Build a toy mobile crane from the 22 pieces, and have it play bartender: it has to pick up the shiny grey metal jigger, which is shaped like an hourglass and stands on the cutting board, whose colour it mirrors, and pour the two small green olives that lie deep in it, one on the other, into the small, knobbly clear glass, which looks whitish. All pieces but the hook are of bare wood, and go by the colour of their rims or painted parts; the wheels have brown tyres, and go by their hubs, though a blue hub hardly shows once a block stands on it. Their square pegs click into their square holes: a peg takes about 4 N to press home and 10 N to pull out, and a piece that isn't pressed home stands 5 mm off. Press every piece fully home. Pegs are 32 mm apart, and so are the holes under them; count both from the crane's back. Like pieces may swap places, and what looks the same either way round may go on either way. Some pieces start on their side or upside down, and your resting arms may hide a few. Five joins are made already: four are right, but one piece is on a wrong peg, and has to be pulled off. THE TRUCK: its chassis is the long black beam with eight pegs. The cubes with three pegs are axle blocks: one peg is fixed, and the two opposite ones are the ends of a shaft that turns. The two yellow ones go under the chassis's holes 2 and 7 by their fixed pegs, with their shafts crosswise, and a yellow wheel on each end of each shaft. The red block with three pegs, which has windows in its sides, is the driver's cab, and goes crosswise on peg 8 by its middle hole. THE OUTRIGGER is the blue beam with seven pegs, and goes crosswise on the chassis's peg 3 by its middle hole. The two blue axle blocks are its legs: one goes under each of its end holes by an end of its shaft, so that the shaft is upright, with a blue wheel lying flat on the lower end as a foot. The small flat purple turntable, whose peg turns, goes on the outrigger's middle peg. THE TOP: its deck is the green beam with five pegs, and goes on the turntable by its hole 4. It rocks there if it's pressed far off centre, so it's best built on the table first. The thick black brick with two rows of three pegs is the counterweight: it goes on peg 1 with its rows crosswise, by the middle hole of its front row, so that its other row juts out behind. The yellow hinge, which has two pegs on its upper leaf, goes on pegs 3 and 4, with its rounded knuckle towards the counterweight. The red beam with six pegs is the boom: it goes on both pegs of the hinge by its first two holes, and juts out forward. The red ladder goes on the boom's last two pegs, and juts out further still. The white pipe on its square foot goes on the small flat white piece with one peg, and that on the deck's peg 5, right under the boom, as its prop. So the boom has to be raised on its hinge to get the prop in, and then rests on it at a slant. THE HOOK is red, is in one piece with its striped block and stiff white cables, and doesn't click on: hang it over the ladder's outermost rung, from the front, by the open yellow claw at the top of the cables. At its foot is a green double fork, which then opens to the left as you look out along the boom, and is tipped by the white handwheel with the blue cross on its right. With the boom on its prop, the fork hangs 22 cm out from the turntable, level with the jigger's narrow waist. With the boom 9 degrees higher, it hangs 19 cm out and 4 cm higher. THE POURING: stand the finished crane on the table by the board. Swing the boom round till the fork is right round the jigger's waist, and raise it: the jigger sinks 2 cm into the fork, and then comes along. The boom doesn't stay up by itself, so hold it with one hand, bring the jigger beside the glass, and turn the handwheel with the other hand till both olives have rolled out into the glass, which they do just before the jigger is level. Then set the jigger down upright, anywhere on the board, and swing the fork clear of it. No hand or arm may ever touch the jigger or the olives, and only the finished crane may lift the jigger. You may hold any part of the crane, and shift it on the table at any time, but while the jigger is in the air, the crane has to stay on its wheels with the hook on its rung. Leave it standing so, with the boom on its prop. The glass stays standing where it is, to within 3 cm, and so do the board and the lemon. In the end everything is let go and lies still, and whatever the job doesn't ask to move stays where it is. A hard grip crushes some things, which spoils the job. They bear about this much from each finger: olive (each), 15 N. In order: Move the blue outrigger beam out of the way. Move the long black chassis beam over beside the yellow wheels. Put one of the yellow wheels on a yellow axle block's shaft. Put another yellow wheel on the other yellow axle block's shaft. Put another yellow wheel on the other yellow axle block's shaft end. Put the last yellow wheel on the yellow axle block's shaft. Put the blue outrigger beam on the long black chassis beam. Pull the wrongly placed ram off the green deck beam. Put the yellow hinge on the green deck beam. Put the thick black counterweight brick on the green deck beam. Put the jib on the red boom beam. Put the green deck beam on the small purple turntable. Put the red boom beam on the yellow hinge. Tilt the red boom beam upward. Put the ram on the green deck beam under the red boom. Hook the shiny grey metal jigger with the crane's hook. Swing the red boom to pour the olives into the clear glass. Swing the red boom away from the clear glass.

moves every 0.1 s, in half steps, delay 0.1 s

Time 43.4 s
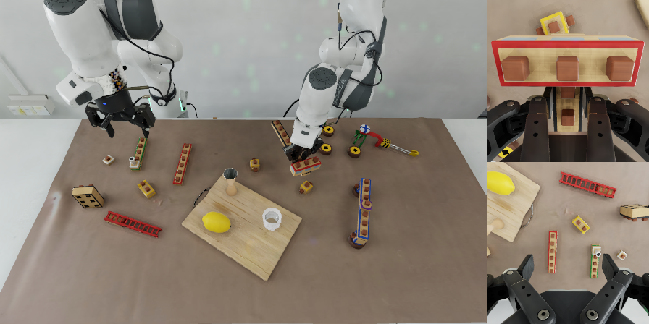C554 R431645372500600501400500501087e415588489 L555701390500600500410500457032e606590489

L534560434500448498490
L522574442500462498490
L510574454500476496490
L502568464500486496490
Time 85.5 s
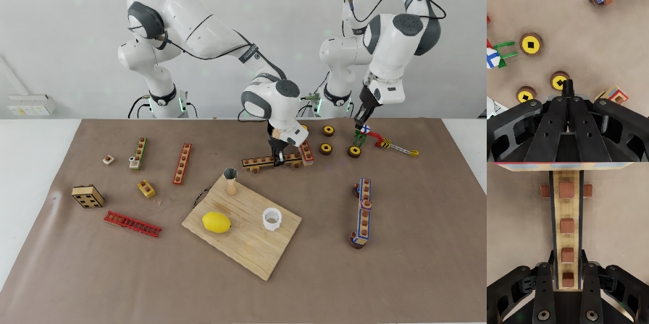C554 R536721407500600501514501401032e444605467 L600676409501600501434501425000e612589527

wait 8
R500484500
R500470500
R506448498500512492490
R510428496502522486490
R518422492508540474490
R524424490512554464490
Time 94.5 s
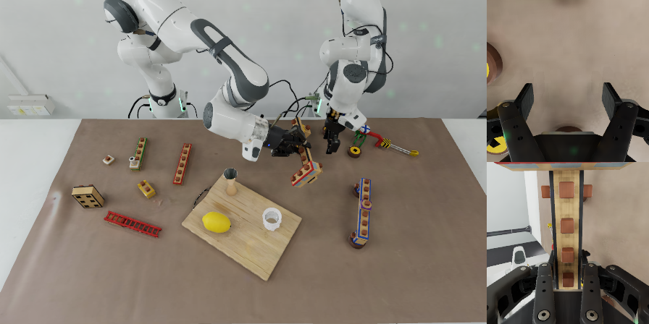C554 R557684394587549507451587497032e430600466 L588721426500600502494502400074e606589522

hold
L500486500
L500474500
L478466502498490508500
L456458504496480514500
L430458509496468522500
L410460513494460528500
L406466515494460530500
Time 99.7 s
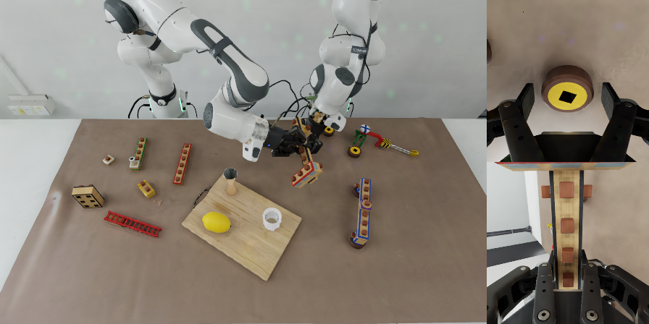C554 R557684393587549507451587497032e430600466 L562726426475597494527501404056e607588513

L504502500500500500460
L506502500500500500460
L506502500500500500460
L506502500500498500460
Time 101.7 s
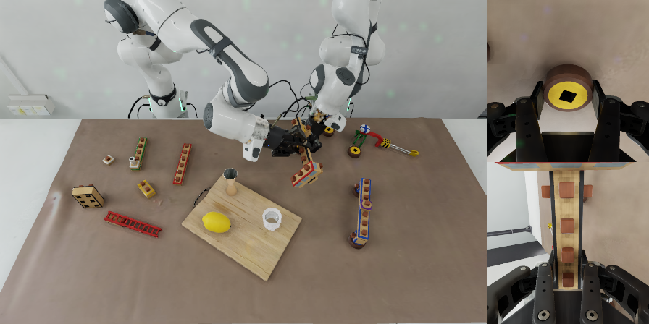C554 R557684393587549507451587497032e430600466 L563726426474597495528502404052e607588516

L520360522498500504490
L532326532496498504490
L544306546496494504490
L552298556494492504490
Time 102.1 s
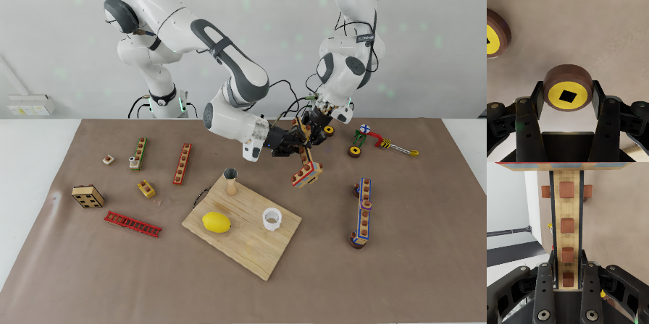C554 R557684393587549507451587497032e430600466 L565709428470595497527505404052e609592532

L556298562494492504490
L560304562494490504490
L560310538496486510490
L558316514498484518490
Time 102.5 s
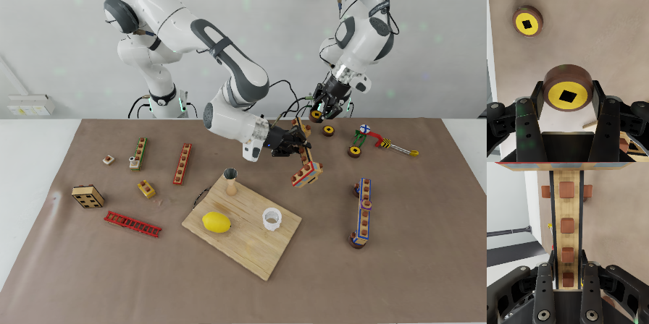C554 R557684393587549507451587497032e430600466 L572681434465594493529504404052e612601555

L546360454500480530490
L533402402504476538490e509448424
L511454362508480540490
L493486334510484540490
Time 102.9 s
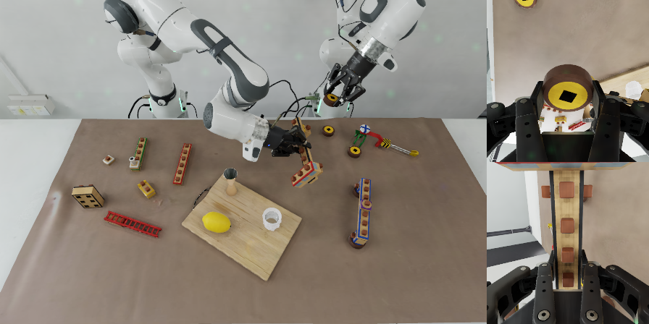C554 R557684393587549507451587497032e430600466 L578663424450585484539506408052e612601553

L477510318512490534490
L467518310512494530490
L459518318510498522490
L453516328508500518490
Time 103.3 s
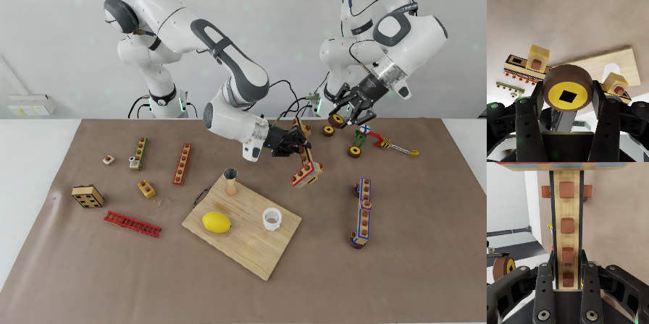C554 R557684393587549507451587497032e430600466 L576667399439577483544516412052e614590529

L449512350506500514490
L451508368504500512490
L455510400502502510490
L457512424500502508490
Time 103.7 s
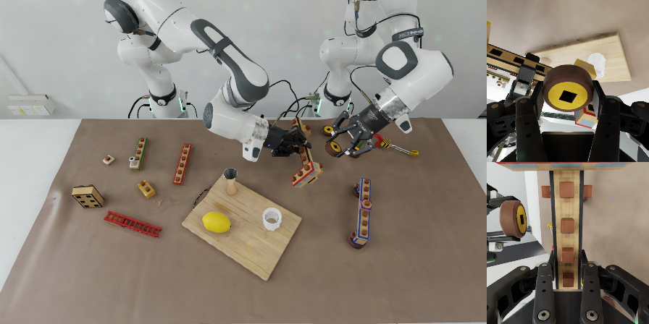C554 R557684393587549507451587497032e430600466 L570673379435574485544521413052e614587505

L460508454498502506490
L464506476
L472492490
L480482494
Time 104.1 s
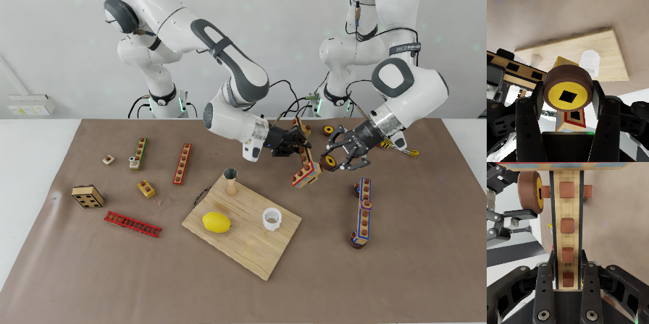C554 R557684393587549507451587497032e430600466 L567679373434573485544522413052e614588496

L484476496
L486474496
L486474498
L486474498
L486478498
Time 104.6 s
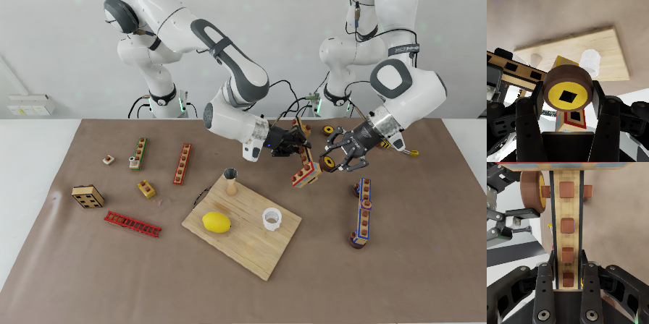C554 R557684393587549507451587497032e430600466 L566678373433573484543521412052e614588496

L492484500
L498490504
L502494504
L502496506
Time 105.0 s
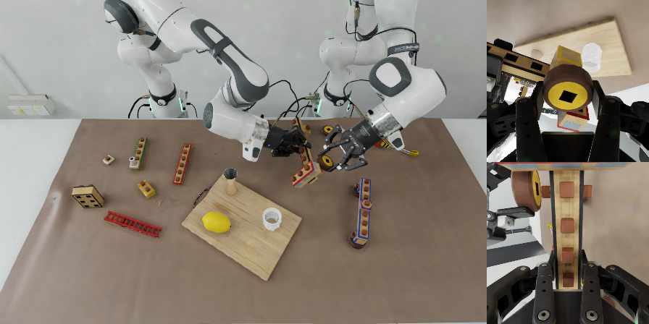C554 R557684393587549507451587497032e430600466 L565676372433572484543520412052e614588496

L502496506
L500496506
L500496506
L500496504
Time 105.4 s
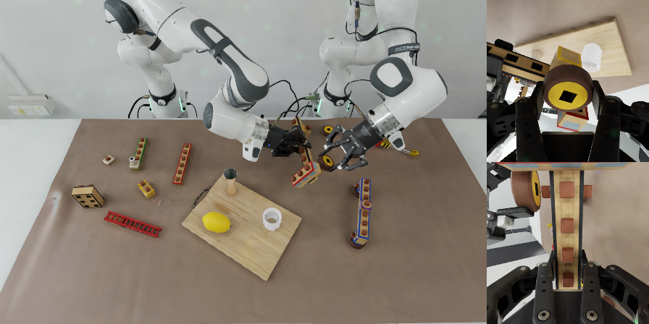C554 R557684393587549507451587497032e430600466 L565676372433572484543521412052e614588496

L500498504
hold
hold
hold
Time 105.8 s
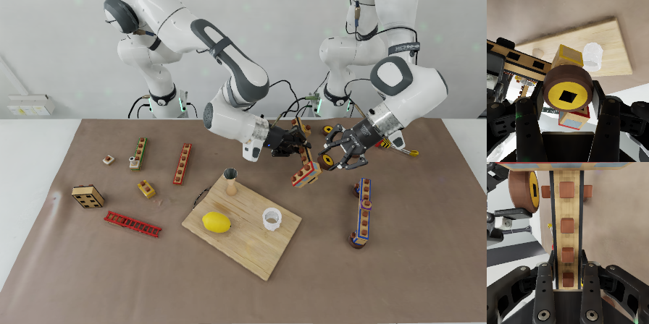C554 R557684393587549507451587497032e430600466 L565675372432572484543521412052e614588496

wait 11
L500500500
L498504500498502498490
L498504500496504498490
L496506500496504498490
L496506500494504498490
L496508500494506498490
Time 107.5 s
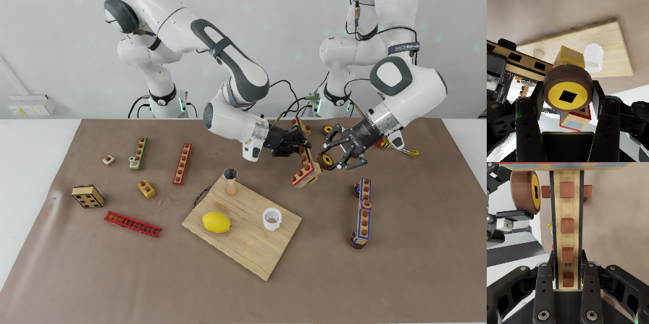C554 R557684393587549507451587497032e430600466 L565676373432572485543522412052e614588496

L498508498494504498490
L498506496494504498490
L498506496494504498490
L498506496494504498490
L498506496494504498490
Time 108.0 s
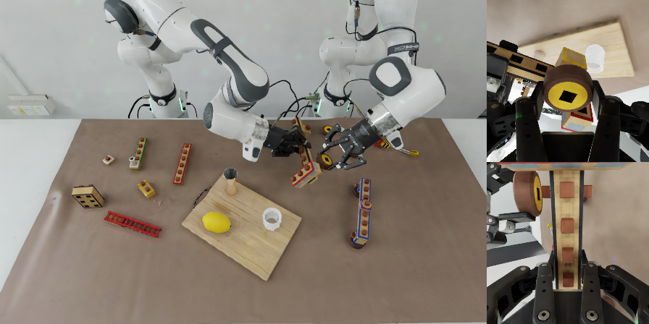C554 R557684393587549507451587497032e430600466 L564676374432572485542521412052e614588497

L498506494494502498490
L498504496
L498504496
L498502498
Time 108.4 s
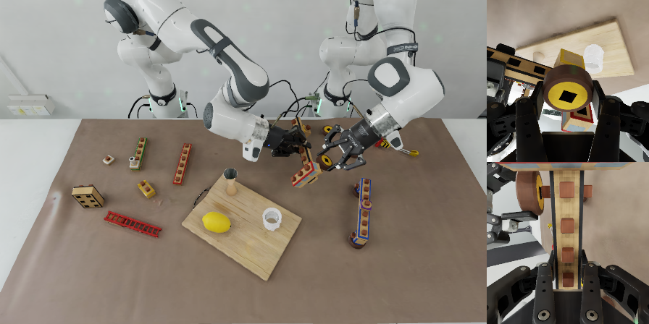C554 R557684393587549507451587497032e430600466 L564677373433573484541518411052e614588497

hold
L498500498
hold
L498502498
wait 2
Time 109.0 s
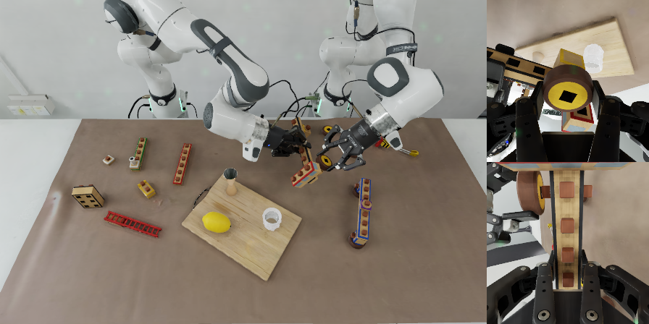C554 R557684393587549507451587497032e430600466 L564677373433573484541518411052e614588497

L498502498
hold
L498502498
L498504498
L498504498
L498506498
L498506498
L498506498
L496508498
L496508498
L496508498
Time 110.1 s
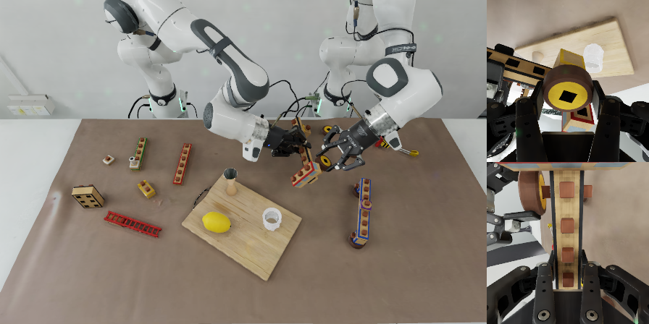C554 R557684393587549507451587497032e430600466 L564677373433572483541518411052e614588496

L498506498
L498506498
L498504498
hold
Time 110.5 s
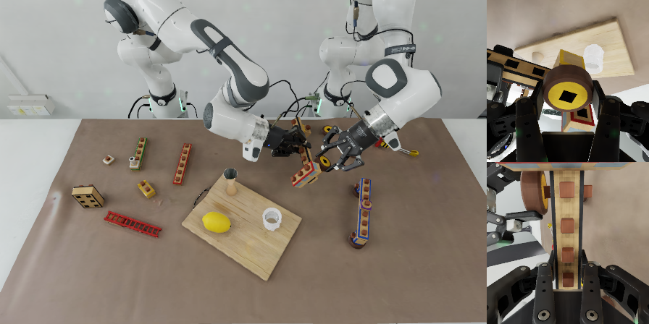C554 R557684394587549507451587497032e430600466 L563678373433572484541518411052e614588496

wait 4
R504492500 L498506502
R508484500498500498490 L496512506502502500490
R512478500 L492518508
R514472500498500496490 L490524510504502498490
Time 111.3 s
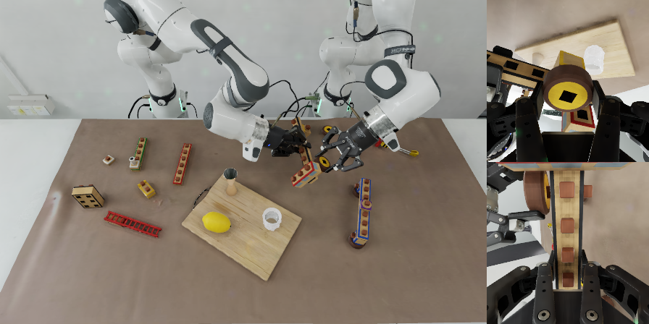C554 R557684394587549507451587497032e430600466 L563679373433572484541518411052e613588496

R518466500 L488530510
R522460500498498494490 L484536512506504498490
R520460500498498494490 L486532512
R520462500498500494490 L488528512
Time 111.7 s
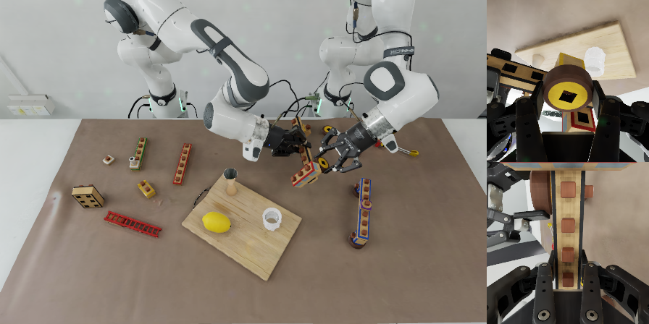C554 R557684394587549507451587497032e430600466 L563680373433573485541519411052e613588495

R520460500498500494490 L488526512
R520460500498500494490 L488526512
R516470498 L490518510502502500490
R512478498498500496490 L492514506
R508482498 L494508504
R508484498 L494508504
R504490498500500498490 L496504502500500500490
R502496498 L498500500
R498500498500500500490 L500496498
R496506498 L502492496498498500490
R496506498 L502492496
R496506498 L502492498
R496506498 L502492498
R496506498 L502492498
R496506498 L502492498
R496506498 L502492498
R496506498 L502492498
R496506500 L502492498
R498506500 L502494498
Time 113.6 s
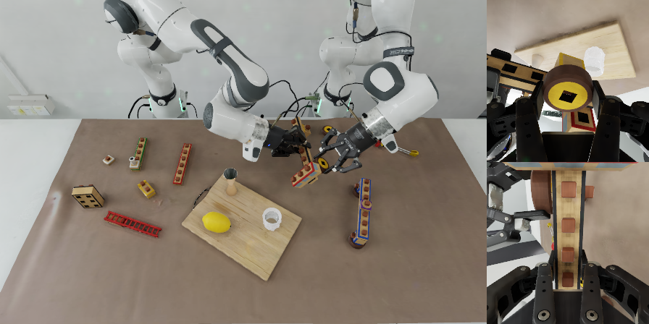C554 R557684393587549507451587496032e430600466 L562680373433573484541518411052e613588495

R498506500 L502494500
R498506502 L502494500
R498506502 L502494500
R498506502 L502494500
R498506502 L502494500
R498506502 L502494500
R498506502 L502494500
R498506502 L502494500
R498506502 L502494500
R498506502 L502494500
R498506502 L502494500500500500518
R498506502 L502494500500500500518
R498506502 L502494500500500500518
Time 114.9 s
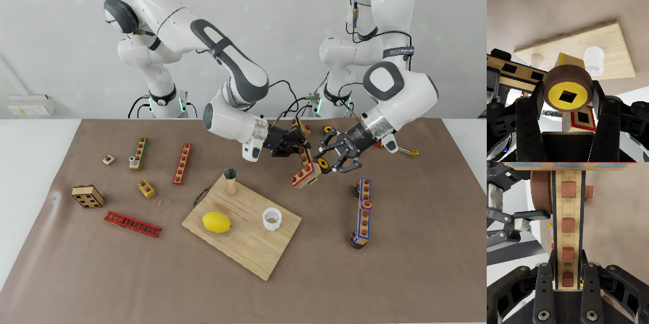C554 R557684393587549507451587496032e430601466 L563680372433573483542518411057e613588495

R500504502 L502496504500500502513
R506490498 L498510508
R510482496 L496520510506502500500
R510480496 L496524512506504500500
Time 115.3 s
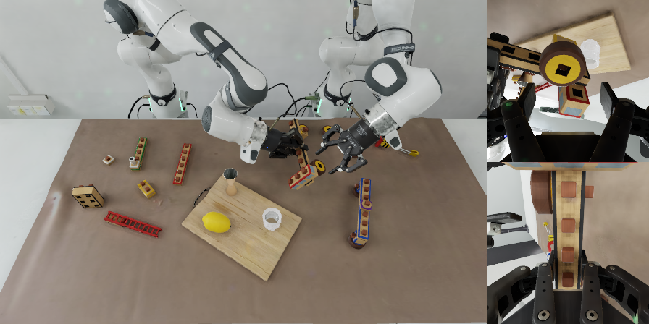C554 R555687394586550508450586498032e430601465 L563677372433572481542516411070e613588497

R510480498 L496520510506504500500
R508484500 L498514504
R506490502 L498510498
R502496502 L500506494
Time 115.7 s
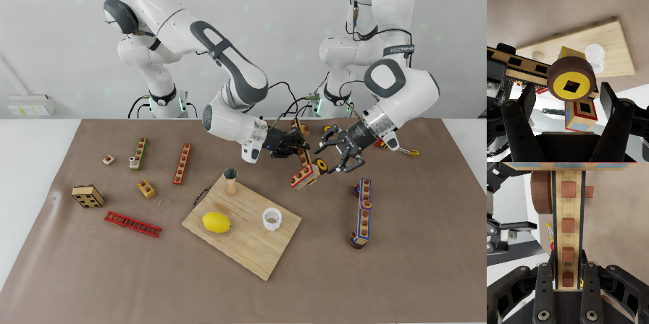C554 R556685393587549507451587497032e430601466 L563679374433572484541518411070e613588496

L510494496
L520482498
L546476514500502492500
L568476531500502486500
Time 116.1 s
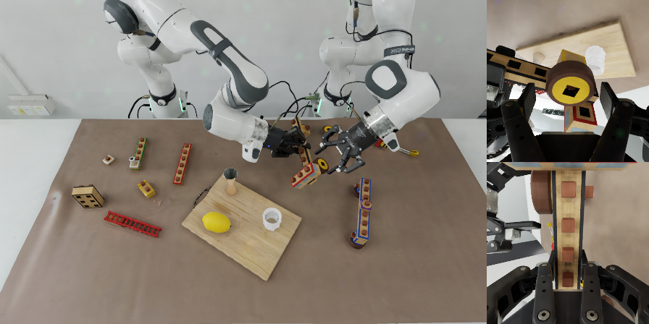C554 R557685393587549507451587497032e430601466 L565679374433572484541519411070e614588497

L590500563502504474500
L601520589504504464500
L605548613504504456500
L605566625504504454500
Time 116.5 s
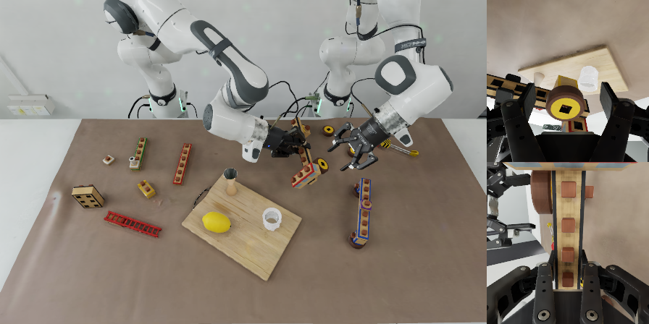C554 R557685393587549507451587497032e430601466 L579683381444582489540515410070e615588502

L605576629504506452500
L605582627504504450500
L605584623502506448500
L603582619502506448500
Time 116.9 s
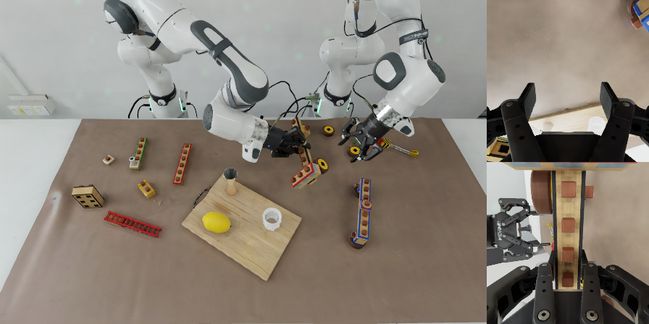C554 R557685393587549507451587497032e430601466 L594697399464593497539512408070e614587511

L599578611500506450500
L593572603500506452500
L583564591498504458500
L575558579498504462500
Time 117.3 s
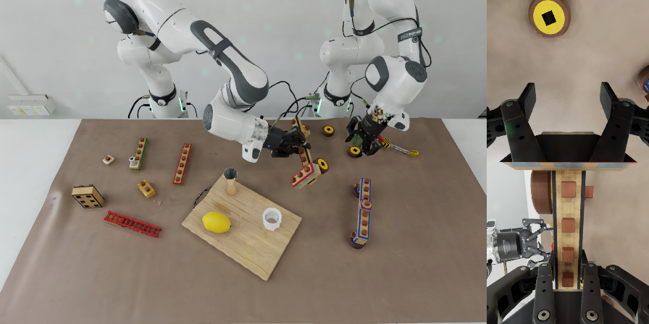C554 R557685393587549507451587497032e430601466 L608710414485599502536508407070e612588517

L558550560496504470500
L544546544496502476500
L528536524494502482500
L518530512494500486500
